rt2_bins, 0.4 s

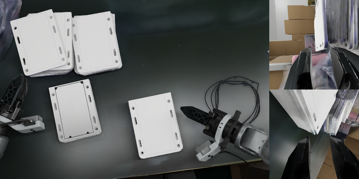R 227 -123 77, 48 74 -47, 11 48 87, 26. L 317 259 100, 91 -41 -10, -9 3 -100, 25. Camera 159 5 869, 16 -1 -99, -6 -100 0

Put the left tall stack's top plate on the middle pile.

0 128 128 128 128 128 128 170 138 124 128 128 128 128 178
